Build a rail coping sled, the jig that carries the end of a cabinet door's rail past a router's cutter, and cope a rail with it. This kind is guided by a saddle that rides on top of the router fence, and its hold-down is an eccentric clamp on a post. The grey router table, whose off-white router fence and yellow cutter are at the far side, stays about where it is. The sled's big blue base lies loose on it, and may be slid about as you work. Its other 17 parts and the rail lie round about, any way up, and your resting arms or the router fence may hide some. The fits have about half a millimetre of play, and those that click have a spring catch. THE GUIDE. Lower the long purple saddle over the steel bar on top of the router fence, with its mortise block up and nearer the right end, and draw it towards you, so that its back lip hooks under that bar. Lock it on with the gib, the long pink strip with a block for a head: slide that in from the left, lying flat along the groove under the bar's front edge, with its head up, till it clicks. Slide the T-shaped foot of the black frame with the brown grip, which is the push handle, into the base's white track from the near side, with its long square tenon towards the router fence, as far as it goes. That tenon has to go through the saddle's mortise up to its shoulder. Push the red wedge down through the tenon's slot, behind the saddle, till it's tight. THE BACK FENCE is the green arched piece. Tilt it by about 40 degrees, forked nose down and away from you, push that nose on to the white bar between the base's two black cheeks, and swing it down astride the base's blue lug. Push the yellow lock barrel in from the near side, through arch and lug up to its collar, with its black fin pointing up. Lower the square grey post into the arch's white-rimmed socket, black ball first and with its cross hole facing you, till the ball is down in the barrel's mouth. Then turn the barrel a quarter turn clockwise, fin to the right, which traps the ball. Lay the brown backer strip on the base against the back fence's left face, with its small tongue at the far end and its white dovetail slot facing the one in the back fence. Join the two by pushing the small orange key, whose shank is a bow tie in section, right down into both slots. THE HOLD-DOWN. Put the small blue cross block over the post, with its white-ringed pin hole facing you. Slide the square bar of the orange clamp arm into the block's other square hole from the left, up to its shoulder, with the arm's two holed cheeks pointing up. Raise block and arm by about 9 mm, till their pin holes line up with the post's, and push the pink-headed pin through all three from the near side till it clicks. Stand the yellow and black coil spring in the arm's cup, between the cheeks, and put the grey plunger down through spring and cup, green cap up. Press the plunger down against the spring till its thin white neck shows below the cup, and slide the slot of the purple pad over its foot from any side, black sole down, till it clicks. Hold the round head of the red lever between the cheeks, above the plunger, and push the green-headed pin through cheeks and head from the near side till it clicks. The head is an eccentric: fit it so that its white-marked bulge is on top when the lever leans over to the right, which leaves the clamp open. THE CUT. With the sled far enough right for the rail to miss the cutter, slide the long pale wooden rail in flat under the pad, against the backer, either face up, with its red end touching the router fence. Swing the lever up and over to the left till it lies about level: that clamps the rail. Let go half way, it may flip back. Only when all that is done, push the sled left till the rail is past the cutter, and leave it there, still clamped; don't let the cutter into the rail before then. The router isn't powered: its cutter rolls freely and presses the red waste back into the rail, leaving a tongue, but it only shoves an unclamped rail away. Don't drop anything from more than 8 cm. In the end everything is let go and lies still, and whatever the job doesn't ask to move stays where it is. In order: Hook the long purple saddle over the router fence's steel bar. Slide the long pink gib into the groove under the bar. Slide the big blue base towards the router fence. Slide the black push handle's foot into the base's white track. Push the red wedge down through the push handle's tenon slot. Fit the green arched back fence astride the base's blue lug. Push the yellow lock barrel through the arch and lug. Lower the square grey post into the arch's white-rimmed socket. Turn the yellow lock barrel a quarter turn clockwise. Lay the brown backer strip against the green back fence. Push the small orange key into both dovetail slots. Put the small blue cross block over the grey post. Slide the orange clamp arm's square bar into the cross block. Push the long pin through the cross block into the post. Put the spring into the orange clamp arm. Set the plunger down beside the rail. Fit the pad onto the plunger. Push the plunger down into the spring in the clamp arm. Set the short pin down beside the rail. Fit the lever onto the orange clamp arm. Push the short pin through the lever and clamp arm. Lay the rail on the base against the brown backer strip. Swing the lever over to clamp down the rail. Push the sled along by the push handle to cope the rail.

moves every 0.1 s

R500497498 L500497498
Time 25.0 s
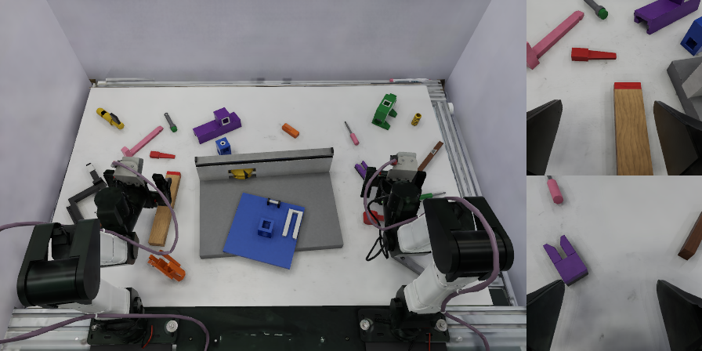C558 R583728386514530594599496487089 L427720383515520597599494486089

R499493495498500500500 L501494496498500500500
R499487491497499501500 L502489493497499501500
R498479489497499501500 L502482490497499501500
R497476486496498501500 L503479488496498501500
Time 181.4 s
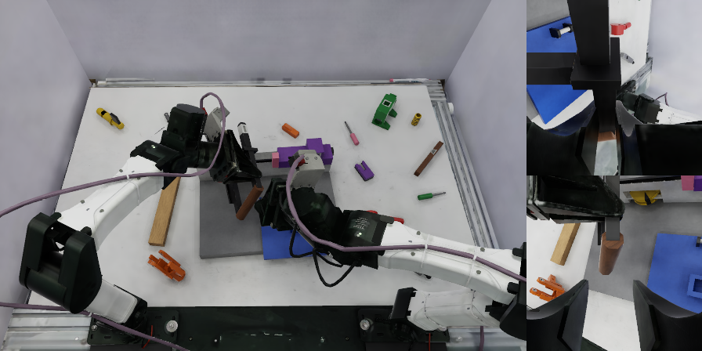C558 R501686346452545575586543528043 L497689365580554528557418496016

R501503504 L517467507509506490490
R501503504 L517468506509506490490
R502503504 L518468506509507491490
R502502503 L517468506510506491490
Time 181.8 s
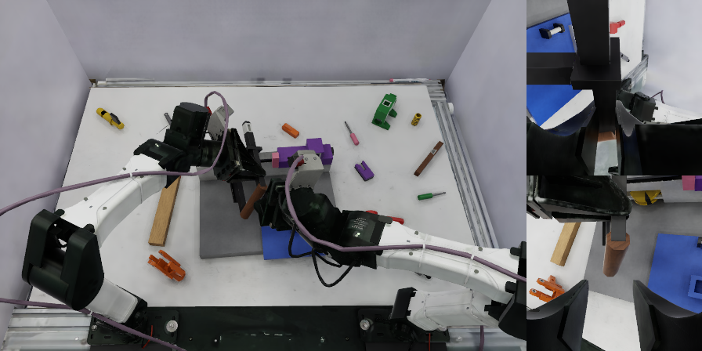C558 R501686346453545576586543528043 L499688365582551526554416495016

R502500503 L515468506510506491490
R502500503 L512470505509505492490
R502501503 L510471506509504492490
R503501503 L509472506509504492490
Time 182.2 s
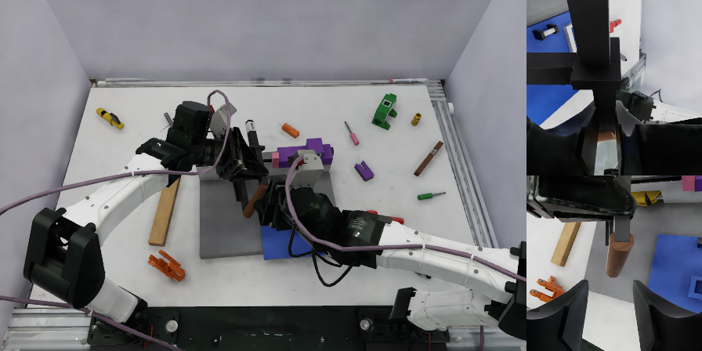C558 R501686346453545576586543528043 L501687365583550526553416494016

R502501502 L509472506509504493490
R503501502 L508473506509504493490
R502500502 L508473506509504493490
R502500502 L508473506509504493490
R502500502 L508473505509504493490
R502500502 L508473505509504493490
R502500502 L508473506509504493490
R502500502 L508473506509504493490
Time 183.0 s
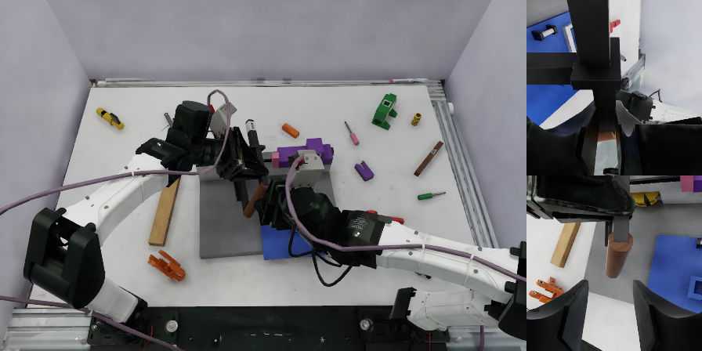C558 R501686347453545576586543528043 L501687365583550526553416493016

R502501501 L508473506508504493490
L508473505509504493490
L508473506509504493490
L508473506509504493490
L508473506509504493490
L508473506509504493490
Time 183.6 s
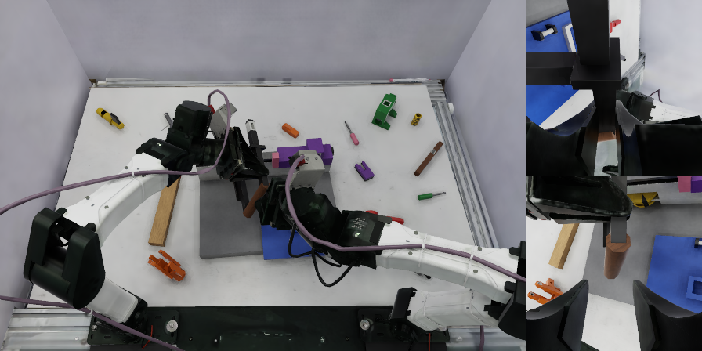C558 R501687347454545577586543527043 L501687365583550525553415493016

L508473506509504493490
L507475505508503494490
L505483504506502496490
L502492501503501498490
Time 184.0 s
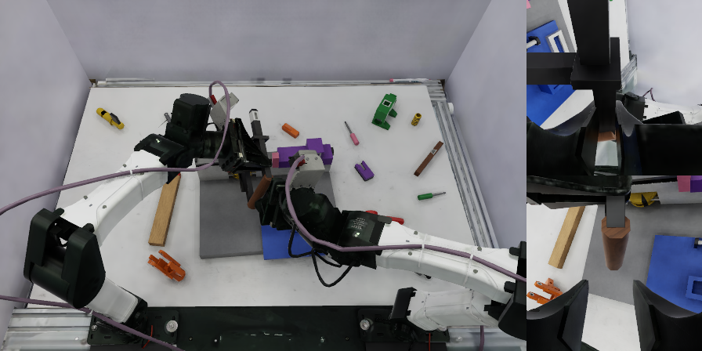C558 R501687347454545577586543527043 L503681367586544526548413486016

L501498500
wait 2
R498501507
R496504513
R494507518
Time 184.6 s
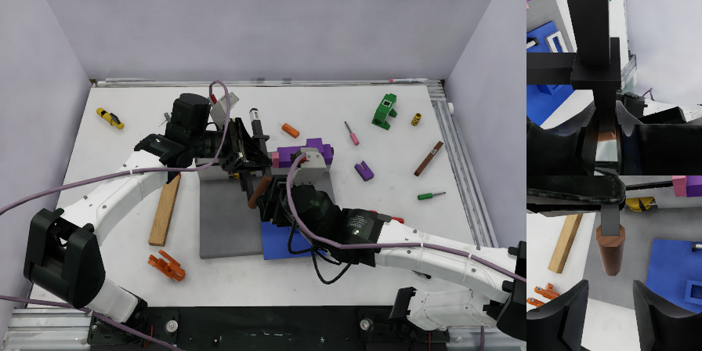C558 R502687350456544578587543525043 L503680367586543526548413486016

R491510517
R490507510500496500500
R489505507501495500500
R489504505501495500500
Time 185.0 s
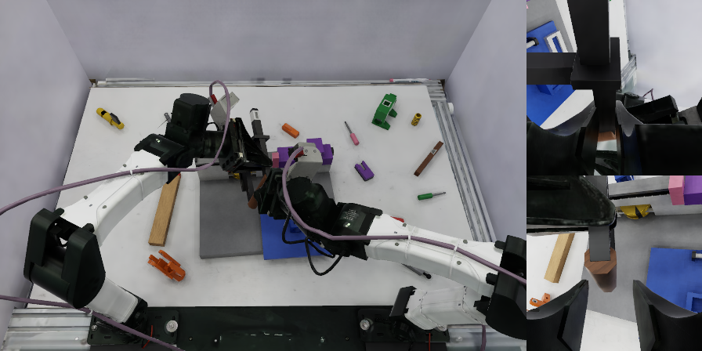C558 R501689354457544579587544523043 L503680367586543526548413486016

R489505506501495499500
R492505504500496499500
R492504503500496499500
R492503503500496499500
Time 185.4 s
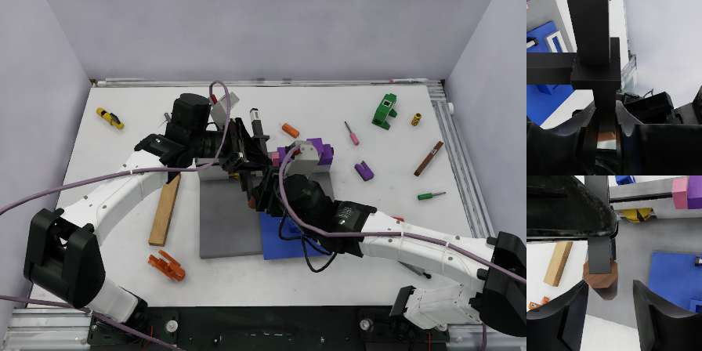C558 R499690356456544579587544523043 L503680367586543526548413486016

R492503503500496499500
R492504503500496499500
R492501503501496499500
R492499501501496499500
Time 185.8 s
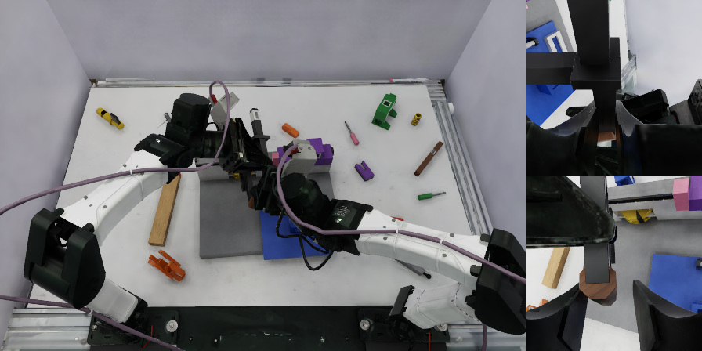C558 R499692358457544579587544523043 L503680367586543526548413486016

R493499500501496499500
R494499499500496499500
R494498499500496499500
R494498499500496499500
R494498499500496499500
R494497499500496499500
R495497499501496499500
R495497499501496499500
R495497499501496500500
R495497499500496500500
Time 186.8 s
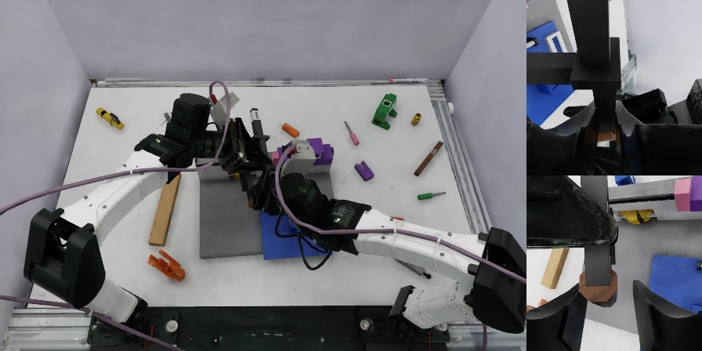C558 R498692358456544578587544524043 L503680367586543526548413486016

R495498499500496500500
R495498499500496499500
R495498498500496499500
R495498498500496499500
R495498498500496499500
R495498498500496499500
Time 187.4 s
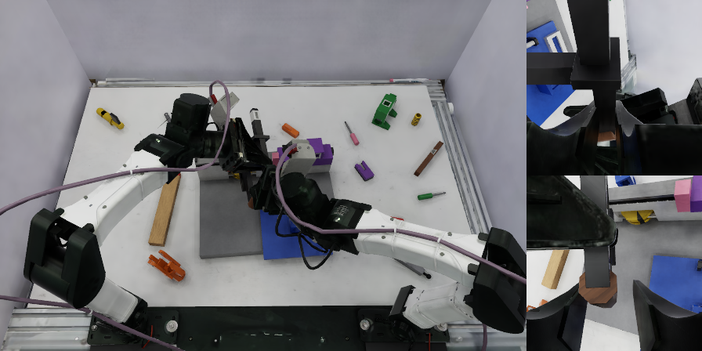C558 R498692358456544578587544524043 L503680367586543526548413486016

R495498498500496499500
R495498499500497499500
R496498499
R497497500
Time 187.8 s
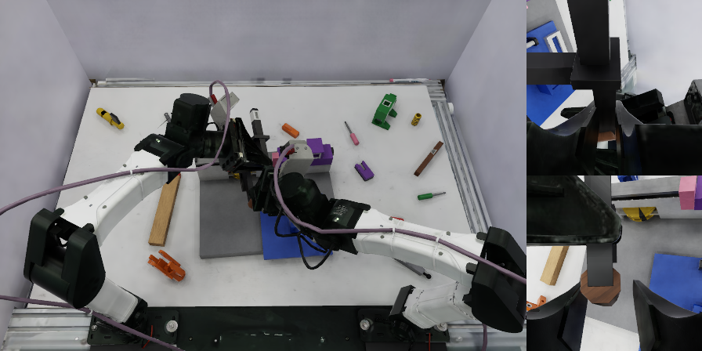C558 R498693357455545577587543526043 L503680367586543526548413486016

R498495500
R498494500
R498494500
R498494500
R498494501
R498494501
R498494500
R498494501
R498494501
R498494501
R498494501
R498494501
R498495501
R499498500
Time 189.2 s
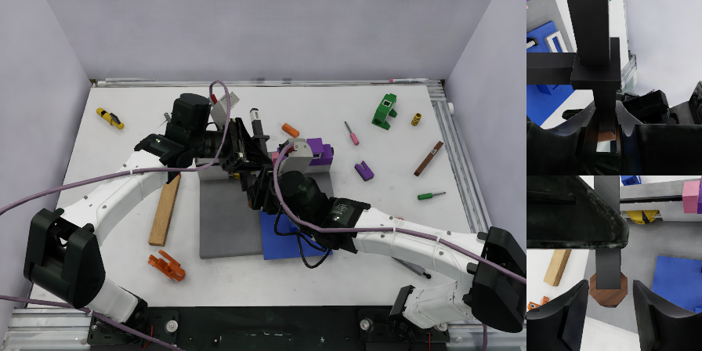C558 R497691358454544577586544526043 L503680367586543526548413486016

hold
R501502499
R501502499
R501502499
R501502499
R501502499
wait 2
R500501500500500500460
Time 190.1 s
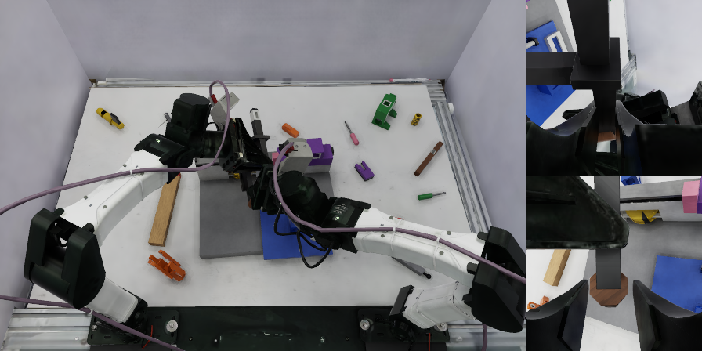C558 R497691358454544577586543526037 L503680367586543526548413486016

R500501500500500500460
R500501499500500500469
R500500499500500500479
R500500500500500500479
R500500499500500500478
R500500499
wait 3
L500500500500500500514
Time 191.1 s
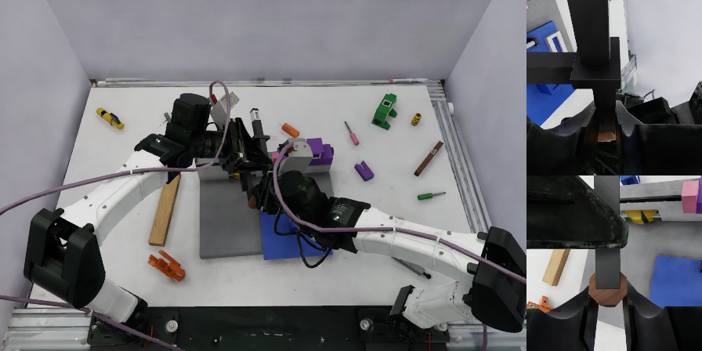C558 R497692358454545577586543526022 L503680367586543526548413486016

L500500499500500500514
L500500500500500500513
R499498501 L499502499
R498496502 L499503498
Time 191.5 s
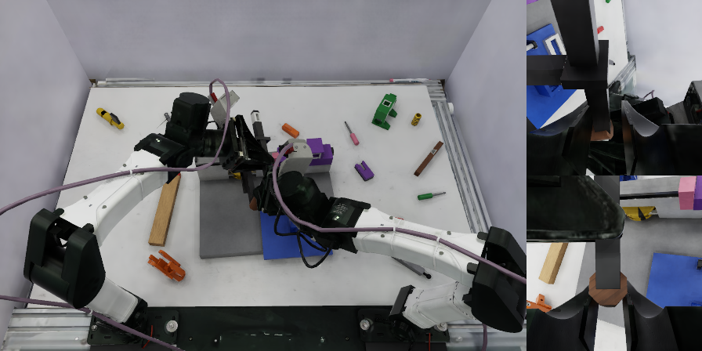C558 R498693357455546577587542526022 L503680367587542527547413485028

R498496502 L499503498
R498497501 L499503498
R497496501 L499503498
R498496501 L499503498
R498497502 L499503498
R498497502 L499503498
R498496502 L499503498
R498496502 L499503498
R498497502 L499503498
R498497501 L499503498
R497497501 L499503498
R497496501 L499503498
R498496502 L499503498
R498496502 L499503498
R498497502 L499503498
R498497501 L499502499
R498497502 L499502499
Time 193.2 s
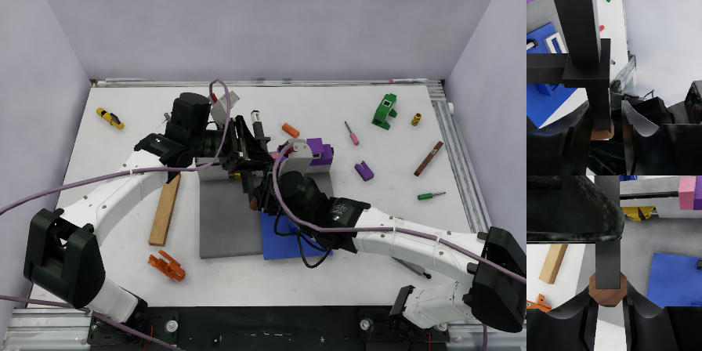C558 R498693357455546577587542526022 L503680367586543527547413485028

R498497501 L499502499
R498496501
R498496501
R498497502
R498496502
R498496502
R498497501 L500502499
R498496501
R497496501
R498496502
R498496502
R498496502 L491496498
R498496501 L483492495
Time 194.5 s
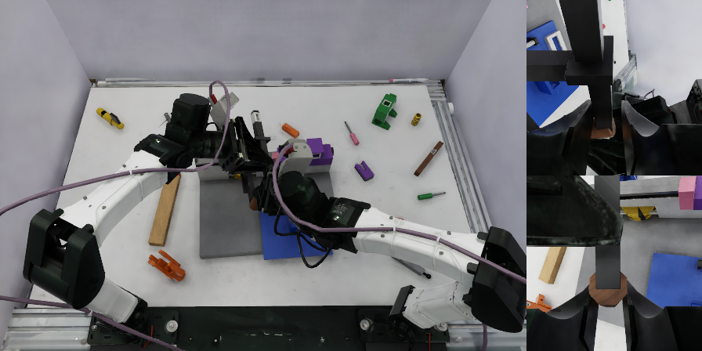C558 R498693357455546577587542526022 L502680366586543526548413485028

R498496501 L473487491
R498496502 L465483490
R498496502 L461490492503499503500
R498497502 L460500493505497506500
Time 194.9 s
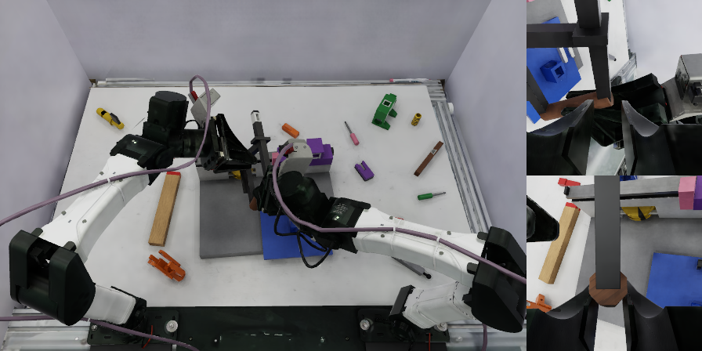C558 R498693357455546577587542526022 L493675365586542530548414483028

R500494498500500501490 L458509494508495510500
R503492494499500500490 L455515495509493514500
R503492494 L464514499508494512500
R508486489497502500490 L462515502509493514500
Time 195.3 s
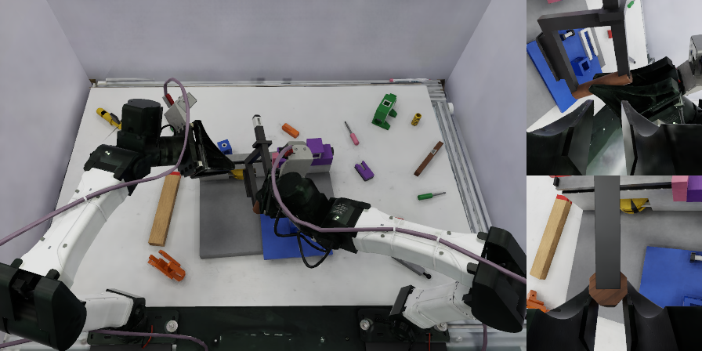C558 R500695356458551575589538525022 L481675362580546538557421477028

R512480483496502500490 L459518504509492516500
R511477484497502501490 L463518504507492515500
R518478480496504499490 L459517504507492517500
R525484476494506496490 L457517503508492518500
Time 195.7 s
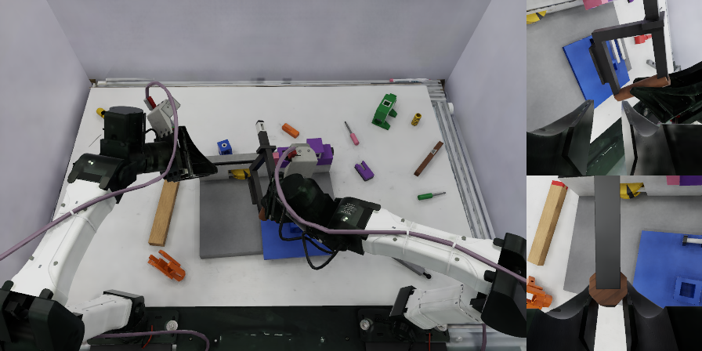C558 R503693350459556572590536523022 L471678362571552548567431474028

R523489478494506495490 L461517504506492516500
R529494476494507493490 L460518503505493517500
R534498476495508492490 L460517502504493518500
R535500476496508491490 L460517503504493517500
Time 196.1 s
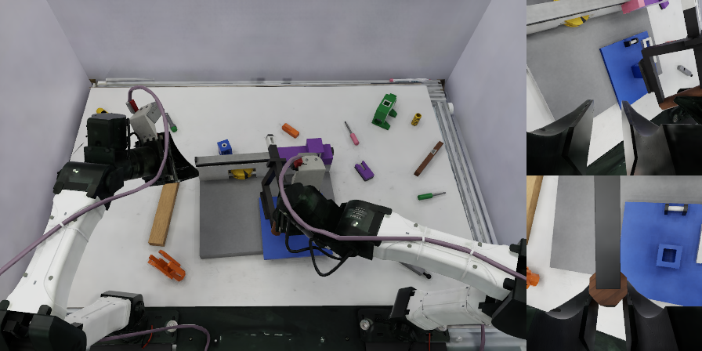C558 R510693342466565568594529519022 L460681362560557556578443474028

R538503476497508491490 L457517502503493518500
R539506478498509490490 L456517501503494519500
R536507482499509491490 L460515502502495518500
R538514482500509489490 L459516501501495519500
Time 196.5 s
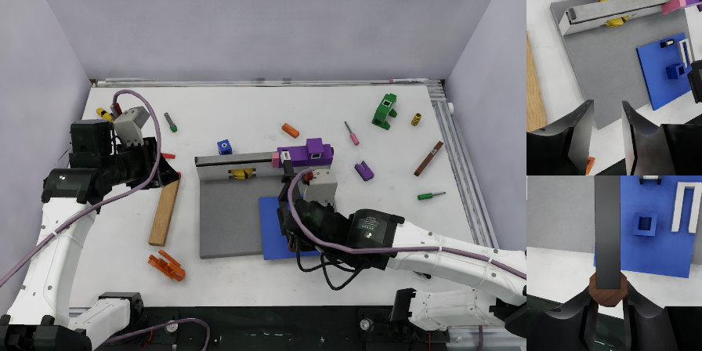C558 R517695334473571565596522516022 L449683362548562562587457476028

R541521482500508488490 L457516500501495520500
R536520488501508489490 L464513501500495516500
R538524489502508489490 L463513500500496516500
R538525490503508489490 L462514500499496517500
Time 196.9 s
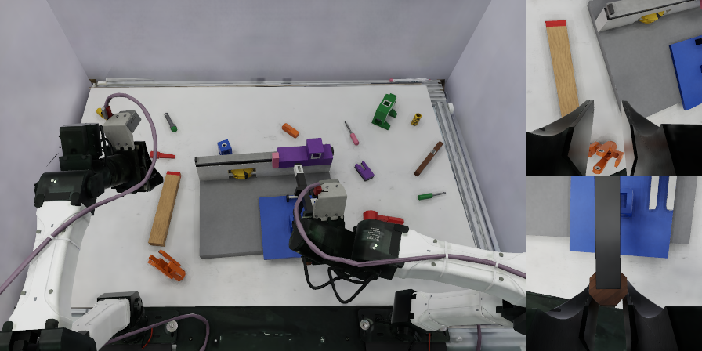C558 R524699329480574564598515513022 L441685361538566565593470477028

R538528489504507488490 L459515500498496518500
R538527490504506488490 L459514499498496518500
R530518497505506491490 L470512499497497513500
R527517500505506492490 L472511499497497512500
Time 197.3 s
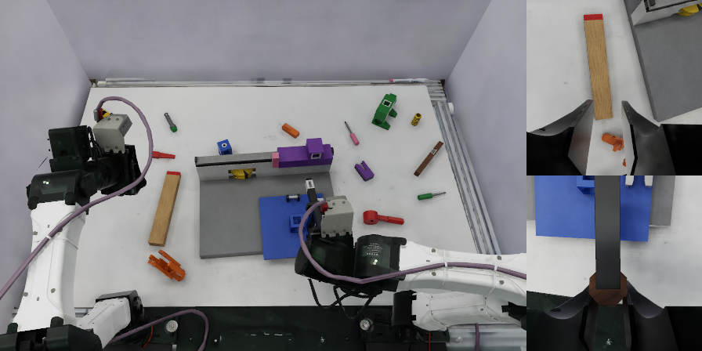C558 R532707323487576564599506512022 L430688361525571566597485480028

R524515501506506493490 L474511499497497511500
R522514501506505494490 L476510500497497509500
R519513505505505494490 L478510500496497509500
R516510511506505496490 L480509500496497508500
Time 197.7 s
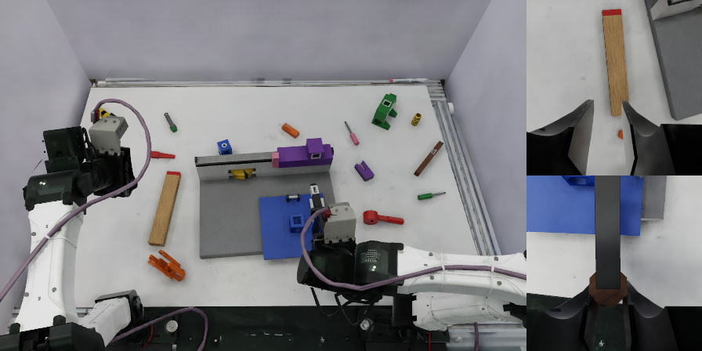C558 R534710322490576564599503511022 L425689361519572567598492480028

R514508513506505496490 L481509500496497507500
R512507513506504497490 L484508501496497505500
R510505513506503497490 L485508501496497505500
R510506514506502497490 L485509501496497505500
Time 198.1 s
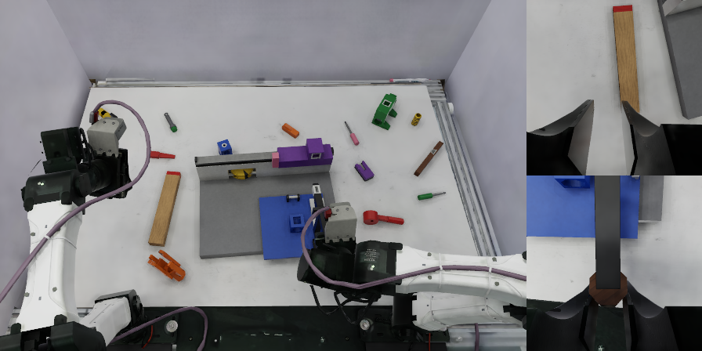C558 R535712323491576565599503510022 L422689360515573566598498480028

R510506513505502497490 L486508501496497504500
R510506512505502497490 L485509501496497504500
R509506511505502497490 L486509501495497504500
R509505509505501497490 L488509501495497503500
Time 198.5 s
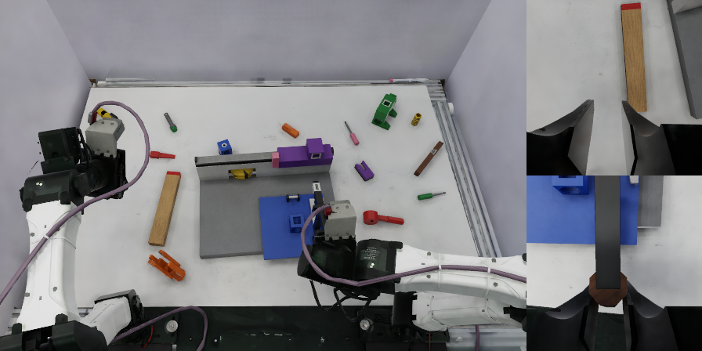C558 R535713325491575565600503509022 L420690360512574566598501481028

R509505507504502496490 L490509501495497502500
R509503507504502496490 L491507501496497501500
R510503506504502497490 L492506502497497501500
R510503506504502497490 L492506502497497501500
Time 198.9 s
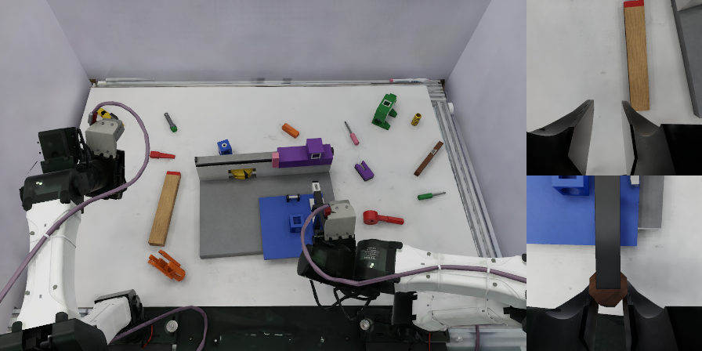C558 R535713325491575566599503510022 L419690360511574566598502481028

R510503506504502497490 L493506502497497501500
R510503506504502496490 L493506502497497500500
R510504506504502496490 L493506502497497500500
R510504506504502496490 L493506502497497500500
R510504506504502496490 L494506502497497500500
R510504506504503496490 L494506502497497500500
R510504506504503496490 L495506502497498500500
R510503506504502497490 L495505501497498500500
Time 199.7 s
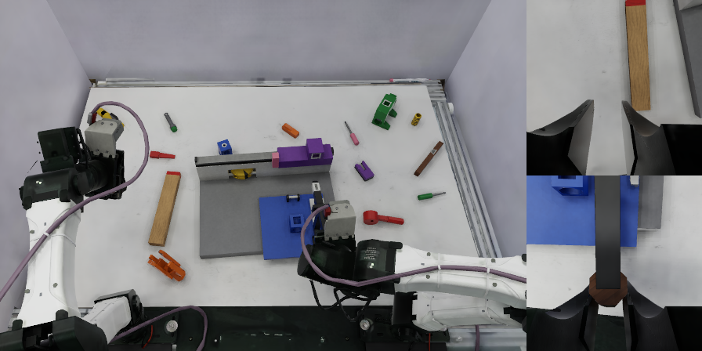C558 R535713325491575566599503510022 L419691360511575565598502481028

R509502506503502497490 L495504501497498501500
R509502506503502497490 L495504501498498501500
R508501505503502497490 L496504501498498501500
R507501504503502498490 L496503501
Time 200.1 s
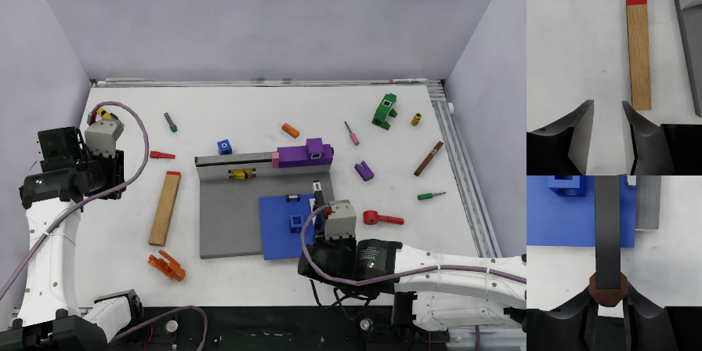C558 R536714326492575566600502510022 L418691360511575565598502482028

R507501504503502498490 L496503501
R507501504503502498490 L497503501
R507501504503502498490 L497503501
R507501504503502498490 L497503501
R507501504503502498490 L497503501
R506501504503502498490 L497503501
R505500503503502498490 L497503501
R503499502 L498503501
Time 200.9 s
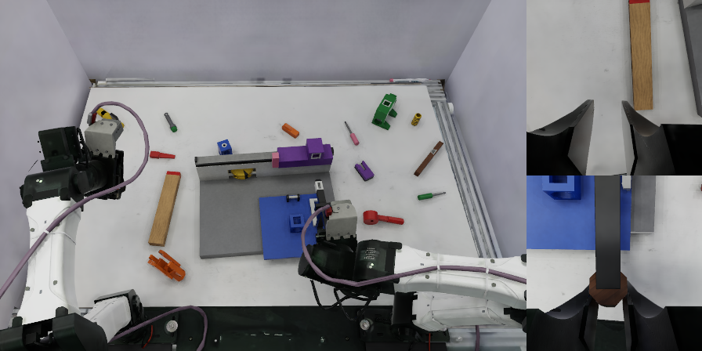C558 R537714327494573568600500509022 L418691360510576564598502482028

R503500502 L499501501
R502500501
R502501500
hold
R502502501
R502503503
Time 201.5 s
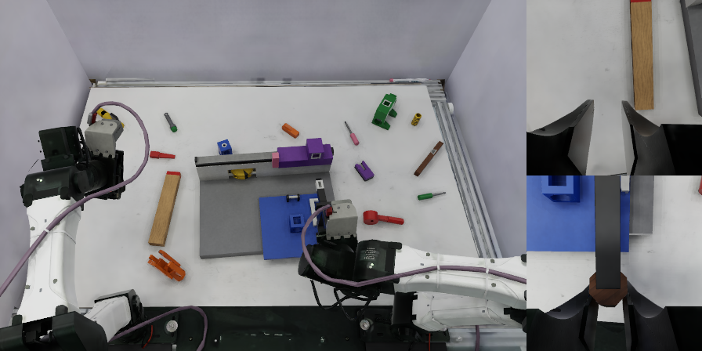C558 R537714327494573568600500509022 L418692361509576564598502483028

R502503504
R501503506501501500490
R500503505
R500503505502500500490
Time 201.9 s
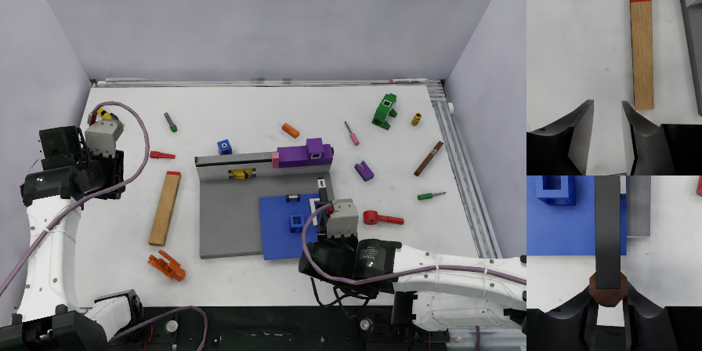C558 R537715328495573569600500507022 L418692361509577564598502483028

R500502504
R500502504
R499500504
R500500503
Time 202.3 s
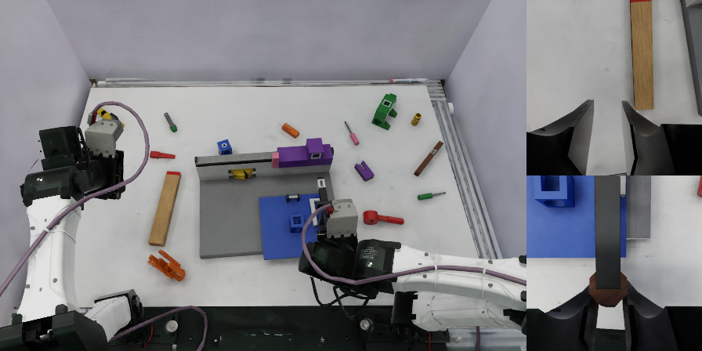C558 R537716329495572569600500507022 L418692361509577564598502483028

R500499503
R500500502
R500499502
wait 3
R500500503
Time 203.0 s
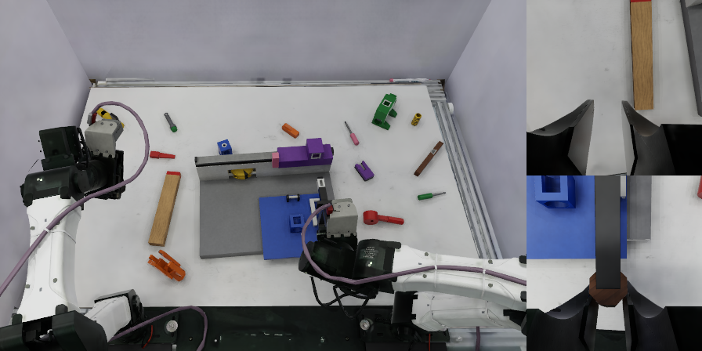C558 R537716329495572569600500507022 L418692361509577564599502483028

R500500504
R500501504
R500501504
R499502503
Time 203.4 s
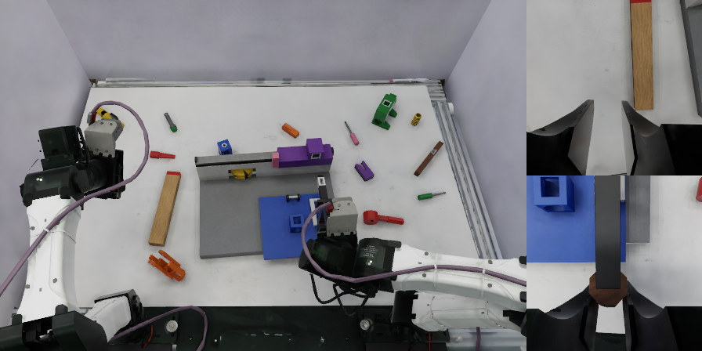C558 R538716330495572570600500507022 L418692361509576564599502483028

R499501503
R499501503
R499502502
R499502501
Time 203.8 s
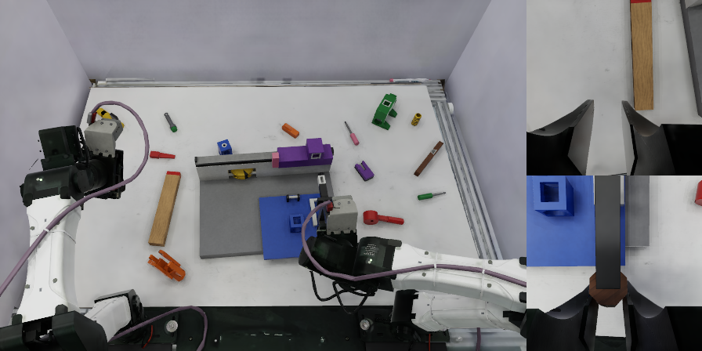C558 R538716331496571570600500507022 L418692361509576564599502483028

R499502500
hold
hold
hold
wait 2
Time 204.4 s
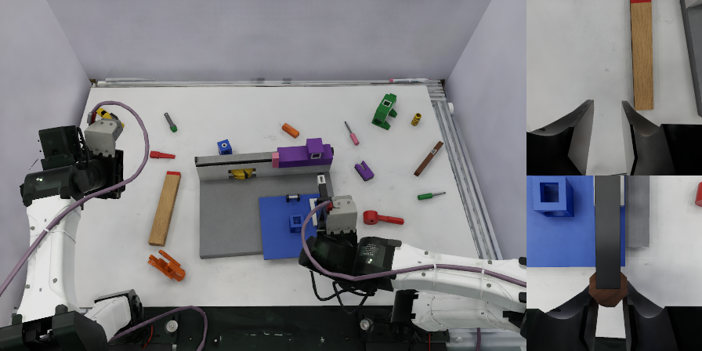C558 R538716331496571570600499507022 L418692361509576564599502483028

hold
hold
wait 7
R499501500
hold
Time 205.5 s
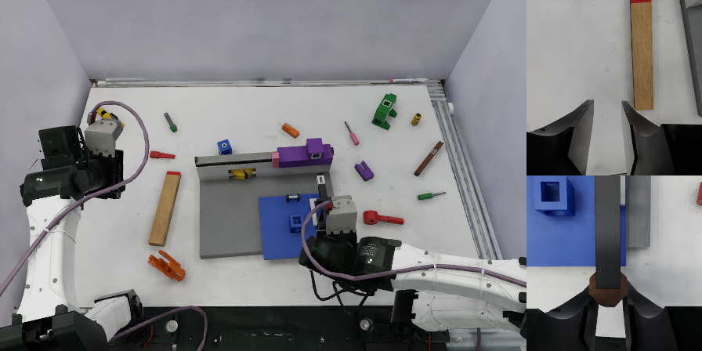C558 R537716331495571570600500507022 L418692361509576564599502483028

R499501502
R499501504
R499501505
R499501506
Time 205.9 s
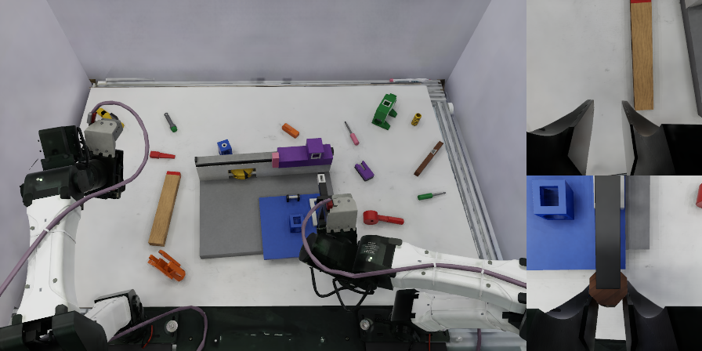C558 R538716332495572570600500506022 L418692361509576564599502483028

R498501507
R498500508
R498500509
R498500509
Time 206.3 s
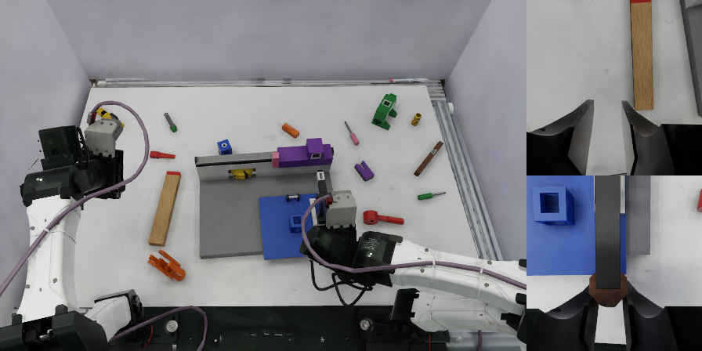C558 R537716334495572569600501507022 L418692361509576564599502483028

R498499507
R498499508
R498499509
R498499509
